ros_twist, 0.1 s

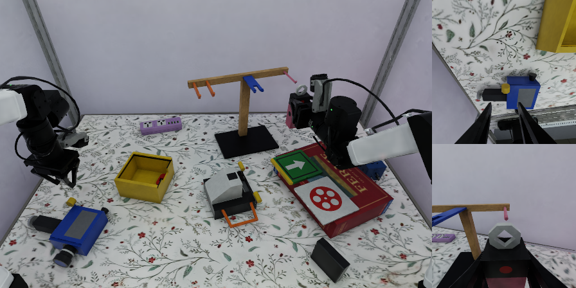R 539 -234 210, 96 27 2, 27 -96 1, 50. L 297 398 124, 0 1 -100, -22 -97 -1, 42. Camera -166 0 647, 76 2 -65, 1 -100 -1

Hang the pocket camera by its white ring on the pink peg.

right_twist: {linear: {x: 0.000, y: 0.000, z: 0.000}, angular: {x: 0.00, y: 0.00, z: 0.00}}
right_gripper: {position: 0.035}
left_twist: {linear: {x: 0.001, y: 0.000, z: 0.004}, angular: {x: 0.01, y: -0.01, z: 0.02}}
left_gripper: {position: 0.042}
